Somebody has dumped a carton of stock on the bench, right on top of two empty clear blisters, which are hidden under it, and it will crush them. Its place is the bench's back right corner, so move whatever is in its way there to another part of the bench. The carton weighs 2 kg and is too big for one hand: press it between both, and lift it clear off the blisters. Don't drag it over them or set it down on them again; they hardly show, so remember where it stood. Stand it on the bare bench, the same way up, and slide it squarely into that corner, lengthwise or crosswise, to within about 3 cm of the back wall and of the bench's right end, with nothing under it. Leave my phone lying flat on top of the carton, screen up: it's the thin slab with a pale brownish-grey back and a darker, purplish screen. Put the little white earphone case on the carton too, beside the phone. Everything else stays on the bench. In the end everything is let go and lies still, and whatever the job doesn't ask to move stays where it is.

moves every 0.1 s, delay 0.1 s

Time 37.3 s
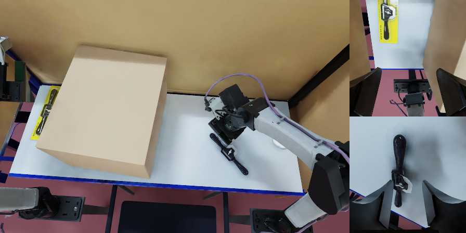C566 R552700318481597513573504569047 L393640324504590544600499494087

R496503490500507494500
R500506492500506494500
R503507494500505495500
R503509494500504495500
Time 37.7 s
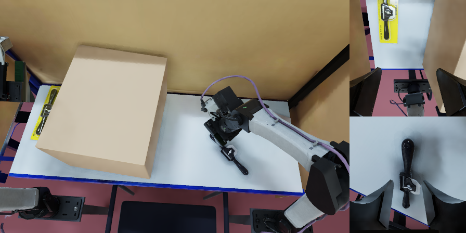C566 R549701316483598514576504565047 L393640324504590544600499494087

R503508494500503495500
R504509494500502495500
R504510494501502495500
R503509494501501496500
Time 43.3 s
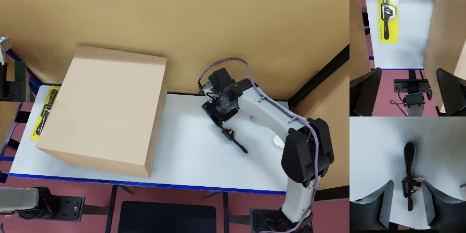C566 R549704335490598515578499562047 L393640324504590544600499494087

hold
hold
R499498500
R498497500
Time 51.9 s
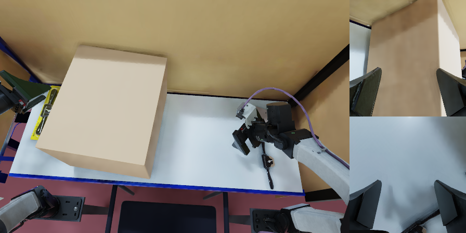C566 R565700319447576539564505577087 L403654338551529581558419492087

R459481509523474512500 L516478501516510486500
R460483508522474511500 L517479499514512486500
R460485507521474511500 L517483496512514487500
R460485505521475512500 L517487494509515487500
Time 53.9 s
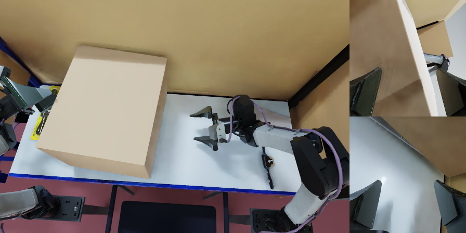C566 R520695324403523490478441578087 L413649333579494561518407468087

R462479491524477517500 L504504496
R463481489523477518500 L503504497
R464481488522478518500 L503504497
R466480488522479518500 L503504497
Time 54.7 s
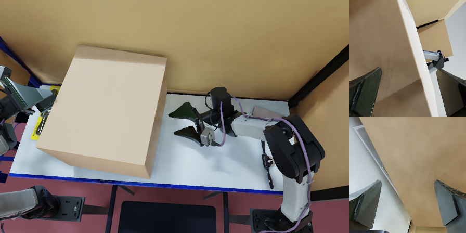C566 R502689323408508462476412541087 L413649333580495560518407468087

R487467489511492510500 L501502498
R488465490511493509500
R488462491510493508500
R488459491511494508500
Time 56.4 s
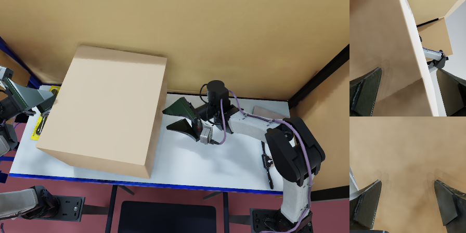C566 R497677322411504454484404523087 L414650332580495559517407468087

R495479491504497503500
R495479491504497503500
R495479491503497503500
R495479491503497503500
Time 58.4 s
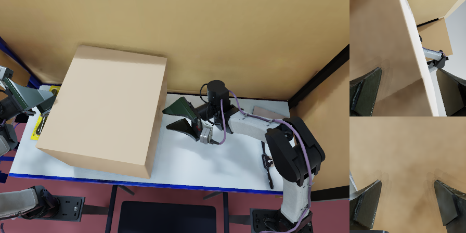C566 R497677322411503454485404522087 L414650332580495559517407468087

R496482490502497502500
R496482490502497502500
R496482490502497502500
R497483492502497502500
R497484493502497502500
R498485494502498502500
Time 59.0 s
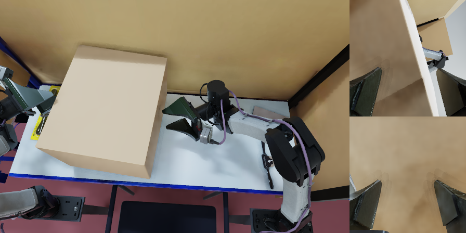C566 R497676322411503454485404522087 L414650332580495559517407468087

R498485495502498502500
R498485495502498502500
R498485495502498502500
R498485495502498502500
R498485495502498502500
R498485496502499502500
R498487497
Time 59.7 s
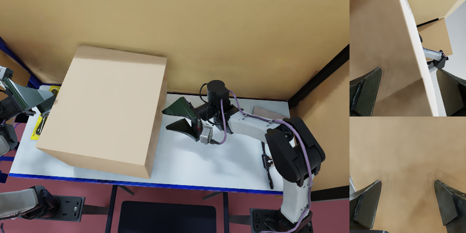C566 R497675321412503453485404522087 L414650332580495559517407468087

R498490498
R499495499
R499497499
R499498499
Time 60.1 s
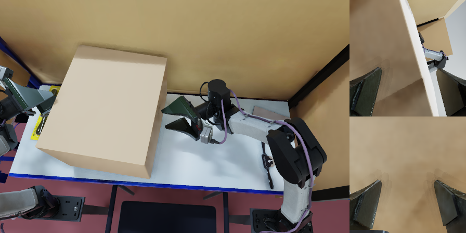C566 R496673321412502453486403521087 L414650332580495559517407468087

R499498499
hold
hold
hold
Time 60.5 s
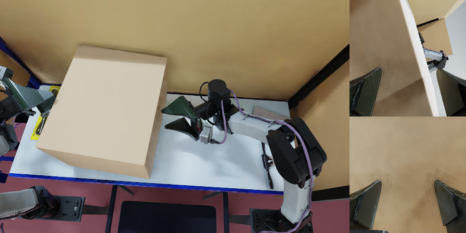C566 R496673321412502453486403521087 L414650332580495559517407468087

R494506496500498500500 L507499500495502496500
R489513494500497499500 L513498499490503493500
R490513495 L512498499491503494500
R488518498497498497500 L512500498492504495500
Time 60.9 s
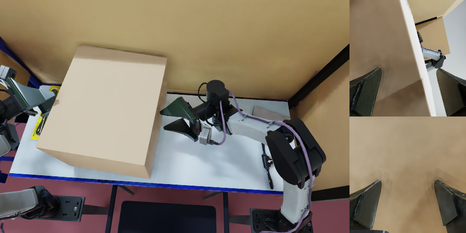C566 R494672319413502451486403520087 L416650332582495557514405471087

R488523500495498496500 L513500496493505496500
R485526500494498495500 L516500494493507496500
R485527500494498495500 L517500493493507496500
R485527499494499494500 L517500491494507497500
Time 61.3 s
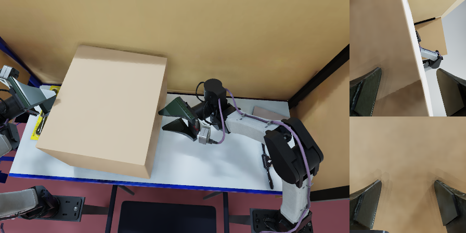C566 R494672319414502448487403519087 L417650332582495557513404474087

R484527498494500494500 L518500488496508497500
R484526497494500494500 L519500486497509497500
R484526497494501494500 L520500485498510497500
R483527496494501493500 L520502484497511497500
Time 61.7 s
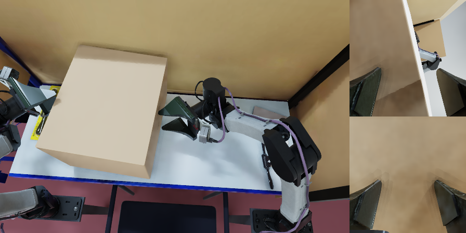C566 R493672319416501446487403518087 L417650332581494559511404474087

R482527495494501493500 L521505484495512497500
R482527496494501493500 L521505483495512498500
R482526496494501493500 L521505483494513499500
R482526496494501493500 L521505483494513499500
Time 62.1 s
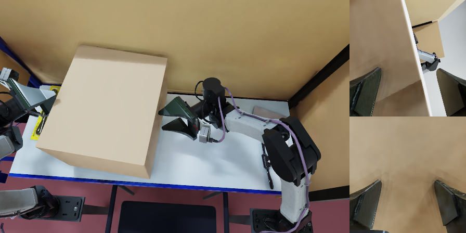C566 R493672319416501446487403518087 L417650332580492560510404473087

R482526496495502493500 L521505484494513499500
R482526496495502493500 L521505484494513499500
R482526496495502493500 L521505483494513499500
R482526496494502493500 L521505483494513499500
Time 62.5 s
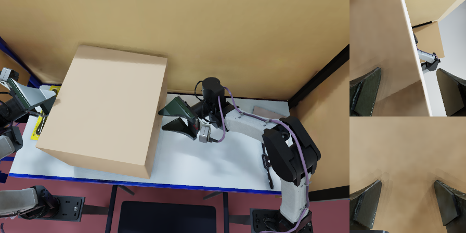C566 R493672319416501446487402518087 L417650332580492560510404473087

R482526496494502493500 L521505484494513499500
R481517496495502494500 L523502482494518500500
R480508495497501495500 L526499480494522501500
R478504493499501497500 L529496479494526502500
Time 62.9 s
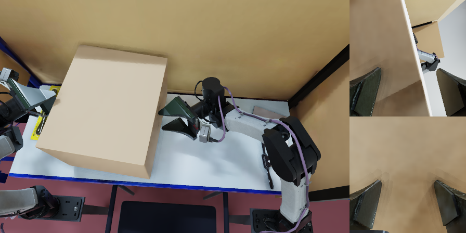C566 R493672319416501445487403519087 L416650332580491559509404473087

R477500491500501498500 L532493477493529503500
R475495490502500500500 L535492476493529502500
R473490489505500502500 L538491474494527502500
R471485488508500504500 L540490474493526501500
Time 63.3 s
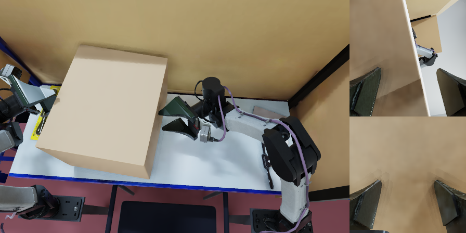C566 R494672319417500445486403520086 L417650332584492553507403475087

R469479487511500506500 L543489473492526500500
R469477488512500507500 L543487476493526501500
R470475488514500509500 L543485479494526501500
R470472488513500509500 L543482482495525502500
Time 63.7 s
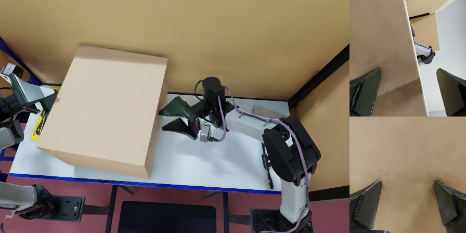C566 R494672319417500445486403520086 L417650333586493551505403477087

R470468487513500509500 L543479485496524501500
R470461486511500508500 L542473486498522501500
R470454484509500508500 L541468487500520501500
R470450482507499507500 L541463487502517500500
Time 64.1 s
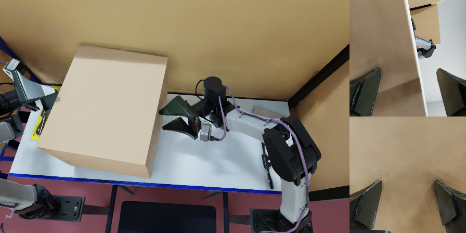C566 R494671319417500445485404522085 L417649333590496543506403478087

R470447480506499507500 L541459488503515500500
R473446479506499508500 L544456485508514501500
R476445478506499509500 L546451481513513502500
R479446477506499509500 L548449479518512503500
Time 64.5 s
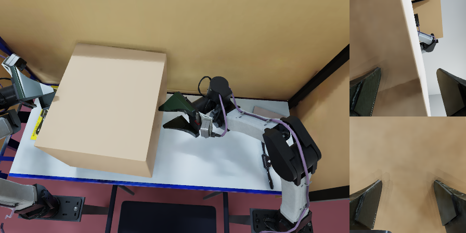C566 R494666320416500445482406527084 L417647332592499538509403475087

R481448476505499509500 L549447477522512503500
R479455474504499508500 L547450478519511502500
R476460473503498508500 L545453481516510500500
R474465473502497507500 L542453482515509499500
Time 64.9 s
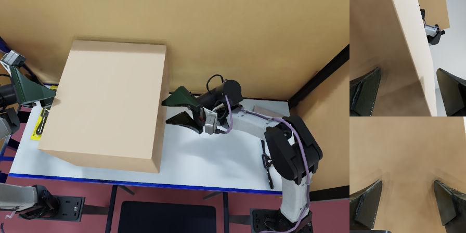C566 R497660321415500447482405527084 L421643329594500533513408463087

R473467472502497507500 L541453483514508499500
R471470473502497507500 L539455484512508498500
R470472474502497507500 L538456485511507498500
R470473474502497507500 L537458486510507497500
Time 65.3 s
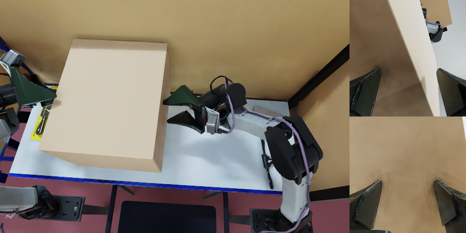C566 R498658321415501448483405527084 L422642328595500532514410459087

R470473474502497507500 L537458486509507497500
R470473474502497507500 L537458486509507497500
R470473474502497507500 L537458486509507497500
R470474474502497507500 L537458486509507497500
R470474474502497507500 L537458486509507497500
R478474471502498507500 L543458484510510497500
R487475469502499507500 L549459481512512498500
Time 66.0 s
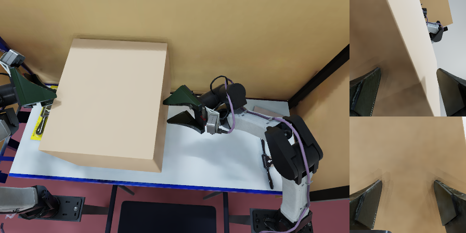C566 R498658321415501448483405527084 L422642328595500532514411458087

R496475468498500504500 L557458478514515498500
R500473469495502501500 L560458476515517499500
R503469470493502501500 L562457475516518498500
R493467473497501503500 L553456477515514498500
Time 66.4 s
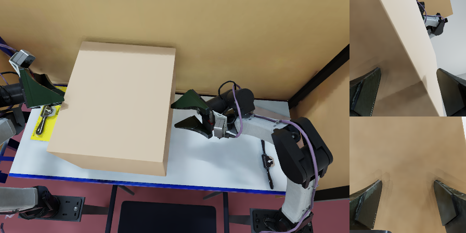C566 R505660318413500451480408535084 L429642325597500523511412454087

R494467475497501503500 L553456477516514497500
R497470475497502502500 L555456476517515497500
R504472474494503501500 L560456475518518497500
R495473478497502502500 L552456478517515497500
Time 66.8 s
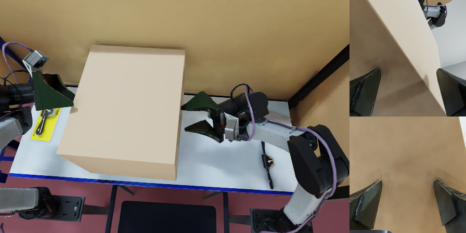C566 R513657315410500456478413543084 L436642322599500512506414450087

R496474480497502502500 L552457480517514496500
R498479479495503501500 L554459481518515495500
R503481477490504498500 L558460481519517495500
R503479479486504497500 L559462482519517495500
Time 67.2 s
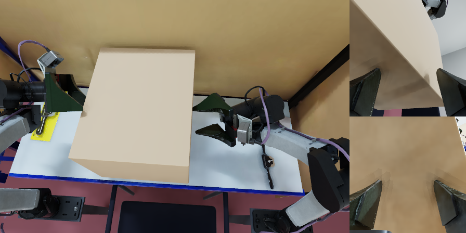C566 R521654312408500461478417551084 L444641319600500500500416446087

R494479481486502497500 L550464485517513494500
R487481483488500498500 L543464486517510494500
R483483484488499499500 L539463487517508494500
R483485485488499499500 L539461487518508493500
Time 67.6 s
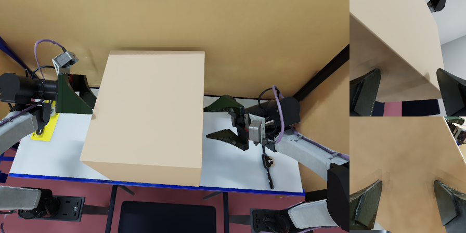C566 R527650309406500466476428565084 L450642317600500491495416446087

R486482484487500498500 L542459486520509493500
R487477484487500498500 L544458484521510493500
R488471483488500499500 L545457483523510492500
R488468484488500499500 L545458483523510492500
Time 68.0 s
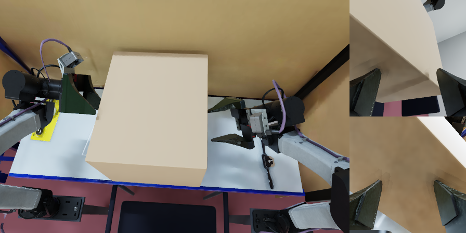C566 R530650308405500469473448581084 L453642317599500487493416446087

R487468486489500500500 L545459483522509492500
R487467487489500500500 L544460484522509492500
R486465489490500500500 L544460484522509492500
R486462489492500501500 L544459484523509491500
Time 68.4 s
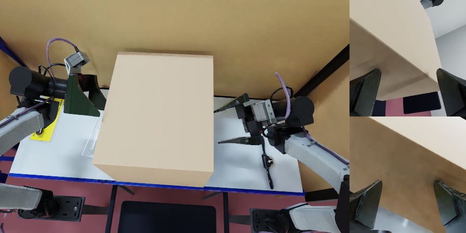C566 R533648307404500473474473593084 L456642315598500482490417445087

R486458491493501502500 L544459484524509491500
R485455492496501503500 L544459484524509490500
R485453494497501503500 L544459484525508490500
R485451496498501504500 L544459483525508490500
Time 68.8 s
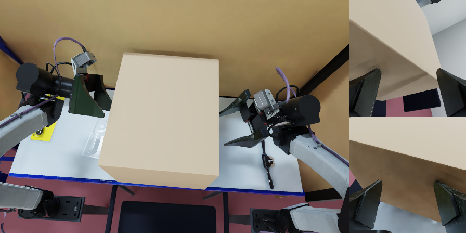C566 R537646305403500476476502597084 L459641315597500477487418444087

R485452497498501504500 L544458482526508489500
R485456497497501503500 L544457483527508489500
R485460496497501503500 L544457484527508489500
R485461495496501503500 L543456484528507488500
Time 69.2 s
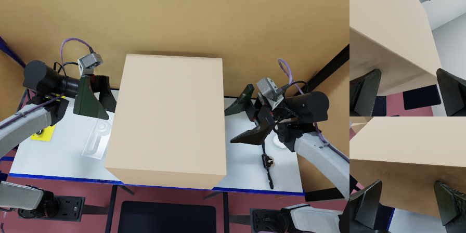C566 R539642306402500480481524595085 L463642313596500472484418445087

R484462495494501503500 L543456484528507488500
R484464495493500502500 L543456484529507487500
R484466496491501502500 L543456485529507487500
R484468497491501502500 L543455485530507486500
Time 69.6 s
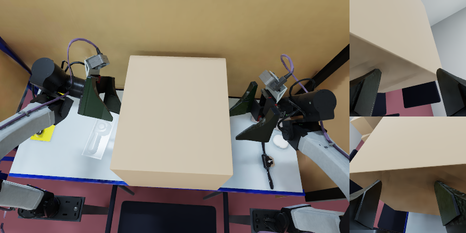C566 R542639307401500484485543589086 L466642312595500468482418445087

R484470498489501502500 L542453484531506486500
R483470498488501501500 L542452484532506485500
R483471499486501501500 L542451484533506484500
R484473501484501501500 L543451485533506484500
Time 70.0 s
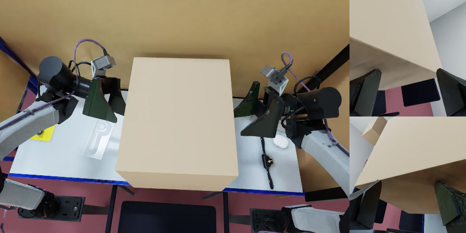C566 R545637308401500487490562578087 L468642311594500465480418446087

R489476498488503502500 L547453485535507483500
R493479496492504503500 L550453484537508482500
R501483495493507504500 L557453483539510480500
R496484492499505504500 L552453484538508480500
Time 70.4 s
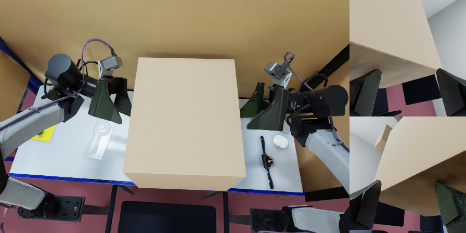C566 R549636310400500494496577564088 L473642310591500459476420445087

R500486490496506504500 L555455483539509478500
R503484490495508505500 L558455483541509477500
R498484489497506505500 L553452485540507476500
R500483491496506505500 L555452483541507475500
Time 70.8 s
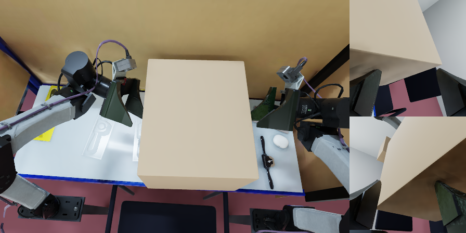C566 R557637310400500505503583555088 L480643309588500452469423444087

R492482492498503505500 L548452484539505475500
R496483493496505506500 L552451484540506474500
R497484493495505506500 L552450483541506473500
R493484492496503506500 L548448483540505473500
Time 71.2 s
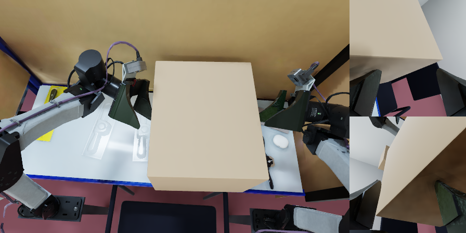C566 R562637310401500514507586550088 L485644308585500447465426443087

R491483492496502506500 L546448483540504473500
R490484492496502506500 L545448484540504472500
R491485493495502506500 L547448484540504472500
R491486494494502507500 L547448483540504472500
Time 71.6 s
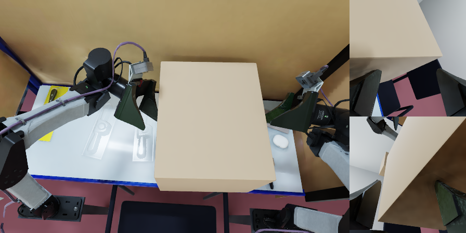C566 R566637310402500520510588547088 L489644307583500444461428443087

R490485494495501507500 L545448482539504472500
R489486494495501507500 L545447482539504471500
R489487496495501507500 L545447482539503471500
R487488496495500507500 L543447482539503471500
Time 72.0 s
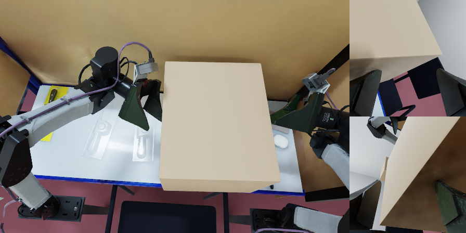C566 R569637310403500525511589544088 L492644307582500442459429443087

R485487496495499507500 L540445482539502471500
R483487496496498507500 L538443483539502470500
R483487496496498507500 L539443484540502470500
R483487496496498507500 L539443484540502470500
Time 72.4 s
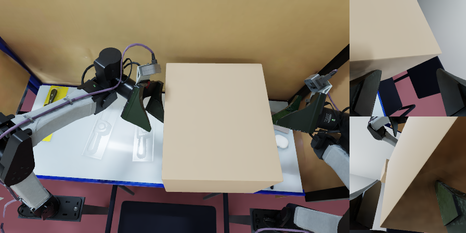C566 R570637310404500527512589543088 L493645307581500441459428444087

R483487496496498507500 L539443484540502470500
R482487496496498507500 L538443483539502470500
R482487496496498507500 L538444482539502470500
R482487496496498507500 L538444482539502470500
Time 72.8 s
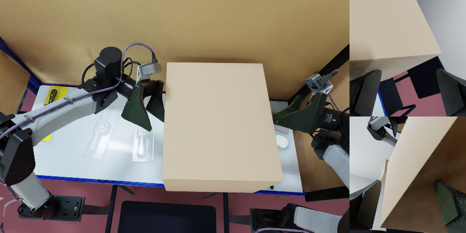C566 R570637310404500527512589543088 L493645307581500441459429443087

R482487496496498507500 L538444482539502470500
R482487496496497507500 L538444482539502470500
R482487495496497507500 L538444482539502470500
R482500501493497507500 L537452487541501469500
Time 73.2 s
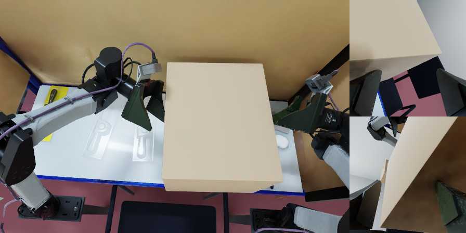C566 R570637310404500527512589543088 L493645307581500441459429443087

R483514507490497507500 L536460491543500468500
R480522513490496507500 L537466499543499468500
R477525516491494507500 L537469506544497468500
R474519518493493506500 L536472512543496468500
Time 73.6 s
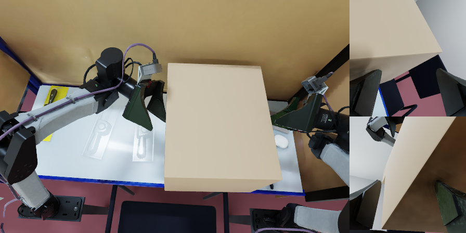C566 R571643313404500528511591539088 L494647308581500441458430443087

R471514517495493506500 L535473516542496470500
R469509517497493505500 L535475516539496472500
R469505517498493505500 L535475513536496475500
R474506514497496505500 L535475507533497477500
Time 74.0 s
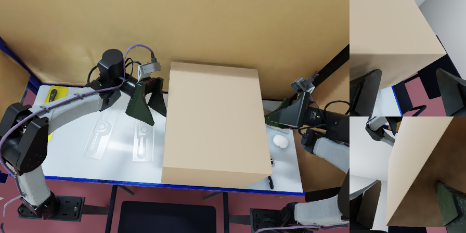C566 R571652318403500525509594533088 L494655316583500445459432439087

R479510511494498505500 L535474501530498480500
R484513503493501505500 L532476498526498483500
R489521500491503505500 L529486500521498487500
R496522499492506505500 L521487501517495490500
